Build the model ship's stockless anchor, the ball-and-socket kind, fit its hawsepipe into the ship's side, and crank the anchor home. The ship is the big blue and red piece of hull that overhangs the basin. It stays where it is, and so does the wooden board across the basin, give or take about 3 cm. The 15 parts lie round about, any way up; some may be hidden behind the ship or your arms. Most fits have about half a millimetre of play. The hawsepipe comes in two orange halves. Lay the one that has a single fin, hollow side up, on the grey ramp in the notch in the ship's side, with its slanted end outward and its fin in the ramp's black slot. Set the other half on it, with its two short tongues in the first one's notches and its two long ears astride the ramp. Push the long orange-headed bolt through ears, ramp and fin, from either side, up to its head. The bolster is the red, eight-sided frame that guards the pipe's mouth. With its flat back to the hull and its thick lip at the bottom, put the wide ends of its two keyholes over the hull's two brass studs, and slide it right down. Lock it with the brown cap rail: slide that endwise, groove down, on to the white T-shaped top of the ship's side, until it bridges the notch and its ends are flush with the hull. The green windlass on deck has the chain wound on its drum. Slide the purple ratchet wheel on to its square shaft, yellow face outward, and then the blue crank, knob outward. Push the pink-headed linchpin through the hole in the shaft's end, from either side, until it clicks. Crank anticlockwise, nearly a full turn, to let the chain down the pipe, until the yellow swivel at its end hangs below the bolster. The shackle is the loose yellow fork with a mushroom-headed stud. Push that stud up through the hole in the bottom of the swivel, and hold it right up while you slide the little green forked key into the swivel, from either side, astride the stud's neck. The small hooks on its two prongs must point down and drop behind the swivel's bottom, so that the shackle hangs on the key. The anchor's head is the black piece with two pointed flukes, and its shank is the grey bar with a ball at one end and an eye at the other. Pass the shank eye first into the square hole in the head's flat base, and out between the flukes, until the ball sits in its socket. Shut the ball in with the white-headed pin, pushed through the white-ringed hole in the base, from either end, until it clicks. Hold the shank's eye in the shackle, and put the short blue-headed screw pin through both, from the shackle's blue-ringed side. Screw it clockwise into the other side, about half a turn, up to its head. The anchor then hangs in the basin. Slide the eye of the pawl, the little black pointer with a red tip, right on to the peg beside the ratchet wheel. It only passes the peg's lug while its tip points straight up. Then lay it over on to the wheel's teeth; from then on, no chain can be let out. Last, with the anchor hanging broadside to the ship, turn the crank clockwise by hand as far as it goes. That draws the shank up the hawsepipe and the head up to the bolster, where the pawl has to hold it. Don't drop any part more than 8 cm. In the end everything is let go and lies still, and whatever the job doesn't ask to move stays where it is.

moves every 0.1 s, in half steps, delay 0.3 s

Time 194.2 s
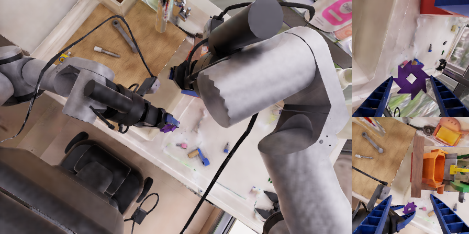C580 R528624288496596528599508488073e554565211 L520662260567570477572430497069e418642292

R512534458519490528500 L512508508463500487490
R524540464521494527500 L514506507461500486490
R531546466521496527500 L512508505461500486490
R538552468521498527500 L512508508460502487490
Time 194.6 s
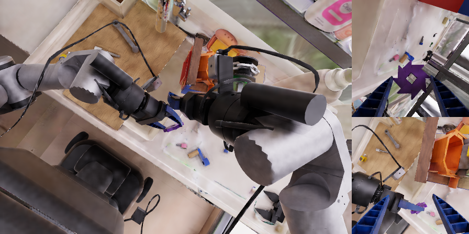C580 R526629278470587540595531505083e563571188 L524663259575551457563424518069e411648287

R544556468521500527500 L512508508460502487490
R549560468522502523500 L506506508476500494490
R549562468523504520500 L501506502492500499490
R536548474513504515500
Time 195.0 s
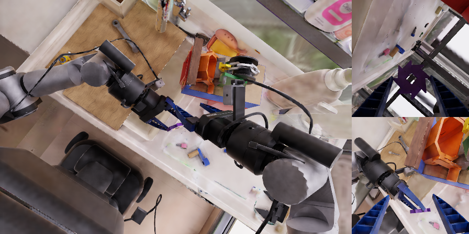C580 R531636272451571552587547518083e564577172 L527663260578529444554425537069e410652281

R531548471513504512500
R528550468522502513500
R530556464516504513500e495560473
R524554461516506510500e483600452 Le493494511
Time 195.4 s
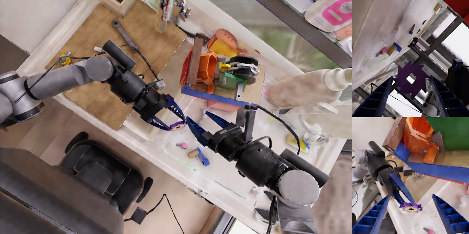C580 R538645267444557560581554524083e563582165 L527664260578524442553427542069e412653279

R522552458523506509500 Le492494512
R524556451523508509500
R514552449522516510500
R497544450522518507500
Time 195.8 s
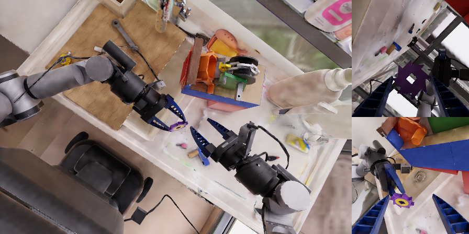C580 R543655260440542568577554534083e560597158 L527664260578523442553427543069e411653280

R488542449519518507500
R471514478511524509500
R457494499501528510500
R452490502498520507500e422528461
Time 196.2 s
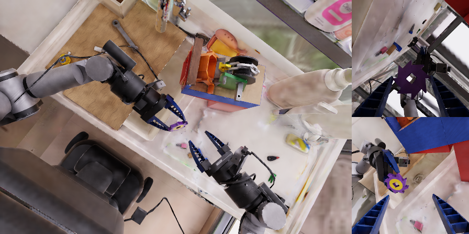C580 R544665251444530577577553536083e547622148 L527664260578523442553427543069e411652281

R461492504495514507500e435532479
R475484514497512505500
R482486513497510503500
R484492509497508503500
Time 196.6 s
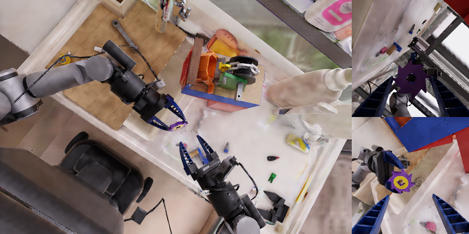C580 R537667249455526586579556524083e530632138 L527664260578524442553427542069e411652281

R484494506497506503500
R487496506e483506496
R488496505498504501500e485506497 Le495496510
R490494506500506503500 Le495494510
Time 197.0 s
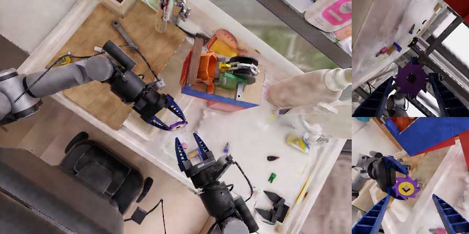C580 R533664252462526589579560516083e524633136 L527664260578524442553427542069e411652281

R491494505497504503500
R490498503
R494500502
R497502500
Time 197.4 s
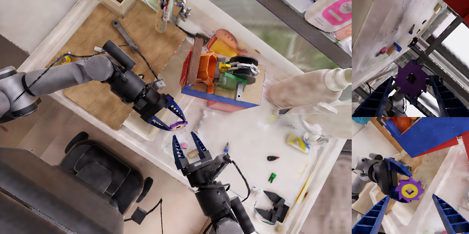C580 R531663253464527590578561513083e522634135 L527664260578524442553427543069e410651282

hold
hold
R495508510499504498500
R490514516
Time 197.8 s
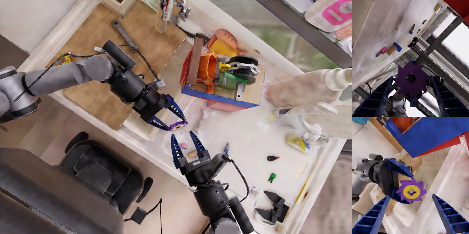C580 R530662254465527589578562512083e522633135 L527664260578524442553427542069e410651282

R486512517
R492510515499502498500
R495506512
R492504512
R493504514
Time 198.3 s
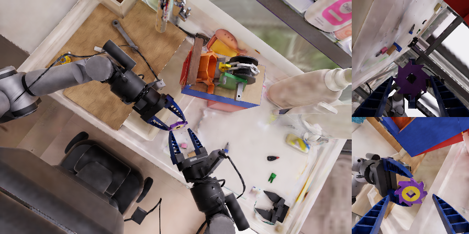C580 R528665257467529590579561510083e522634135 L527664260578524442553427542069e410651282

R495504512
R496504511
R498504507500500500460
R500502503501500502460
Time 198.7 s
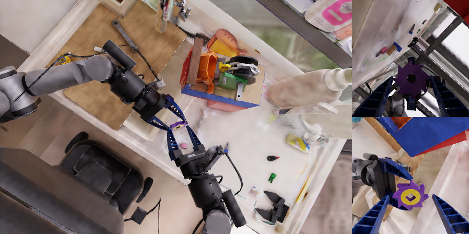C580 R527665259468529590579560509083e523635136 L527664260578524442553427542069e410651282

R500502500500500500460
R500502500500500500460
R500502500500500500460
R500502500500500500460
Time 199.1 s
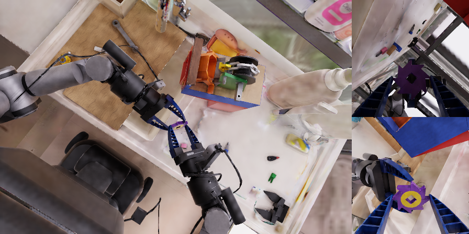C580 R527666260467529590579560510069e523636137 L527664260578524442553427543069e410651282

hold
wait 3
L500498500500500500514
L500498500500500500513
L500498500500500500511
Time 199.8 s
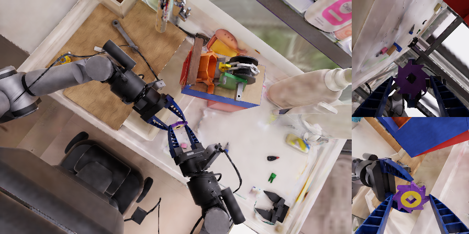C580 R527666260467529590579560510069e523636137 L527664260578524442553427542069e410651282

hold
hold
hold
hold
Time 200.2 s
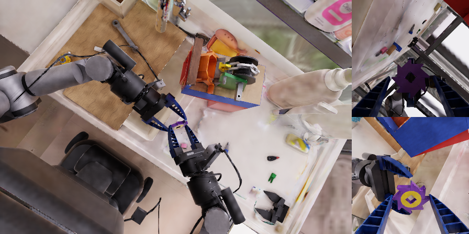C580 R527666260467529590579560509069e523636137 L527664260578524442553427543080e410651282

L488498510
L477494517
L474494519
L485498510
L488500508
L485498507
L485498510
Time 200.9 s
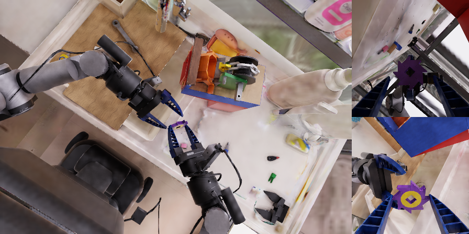C580 R527666260467529590579560509069e523636137 L524663263578524443553427542081e408651283

L488500508
L490500506
L487500506
L487498506
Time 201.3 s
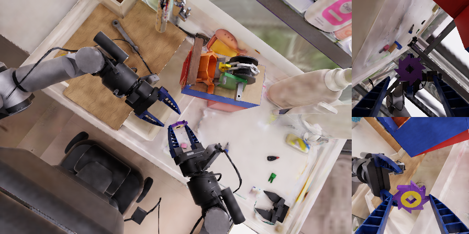C580 R527666260467529590579560509069e523636137 L522662265578524442553427542081e406650284

L493500504
hold
hold
hold
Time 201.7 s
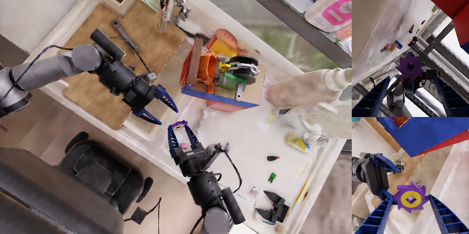C580 R527666260467529590579560509069e523636137 L520661266578524442553427542081e404650284

hold
R517472499504508502490 L482508507508500494460
R531446497508514501490 L468514514518500487460
R539436496510518499490 L463516518520500486466
R543442495510522499490 L472510513520500486485
R547444497508524501490 L481506508521498487495
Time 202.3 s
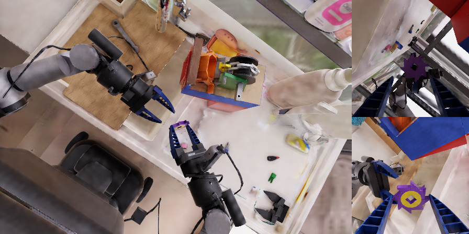C580 R529662260470527592579561508069e522635136 L518662267579523443551423539057e402650284

R546450498507522502490 L485502505522498489500
R547450502507524499490 L490500503524500488500
R552450506507526499490 L493500504524500488500
R544456505507522499490 L493500504519500489500
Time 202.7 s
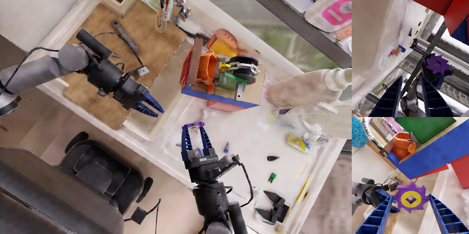C580 R537650260484520597579561500069e519633132 L512664269581524447542413526033e396651281

R540456516510518499490 L494498502519500489500
R540452529514516501490 L496498501522500489500
R537450534516516500490 L496498501524500488500
R537454540514516501490 L497498503524500488500
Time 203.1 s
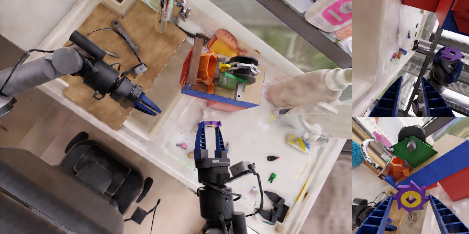C580 R546642261499516599578561491069e519631130 L511664270583525450536408513033e393652280

R535456544515516503490 L497496503522500489500
R536454545517516501490 L496494501522502489500
R522472526510510502490 L497494503528502487500
R508486509 L498494504531500484500
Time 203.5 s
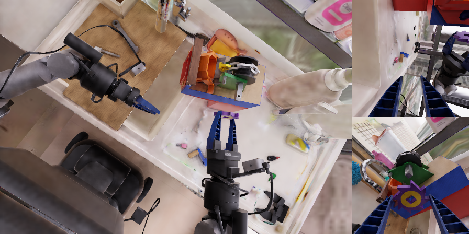C580 R556632268514505599576564486069e523632135 L510663270585525454526404496033e390652278

R503496500 L498492504533500483500
L497494505534502484500
L495492507534502484500
L495490510534502484500
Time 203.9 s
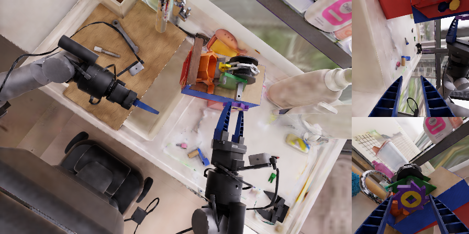C580 R560627273519500598574565485069e522640142 L510662270587525459516405475033e388652276

L493490514532502486500
L493488519532504486500
L491488523535504486500
L488486526535504486500
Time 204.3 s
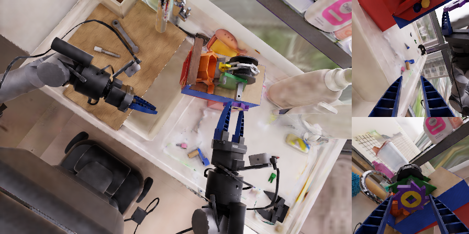C580 R560627273520500598575565485069e522640142 L509660272590525463504413452033e386652275

L487486524534504487500
L488486523534502487500
L491486518535502486500
L493486514535500486500
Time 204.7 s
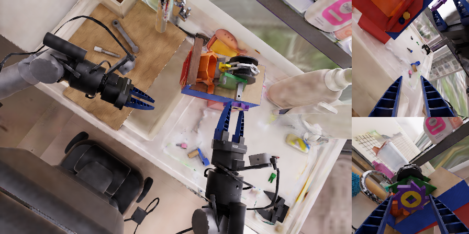C580 R560627273520500598575565485069e522640142 L507658276591525466494428431033e383651276

L495486510534500487500
L495488507535500489500
L495488504536500487500
L496486501535500486500
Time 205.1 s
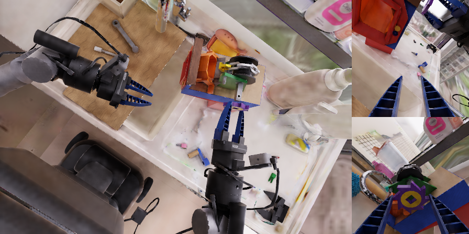C580 R560627273520500598575565485069e522640142 L505655280593523471486449415033e381650275

L498492501519500492500
L500492500519498492500
L500490500531498490500
L499488496534500487500
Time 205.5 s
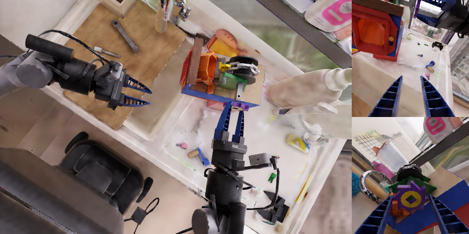C580 R560627273520500598575565485069e522640142 L504652280595521476483472406033e378650273

L500486497534500487500
L499492498518498493500
L500496497
hold
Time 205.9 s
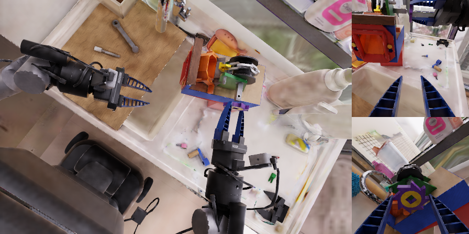C580 R560627273520500598575565485069e522640142 L504651281596519480482492402033e377651271

hold
hold
R502500506
R502500512500500503490
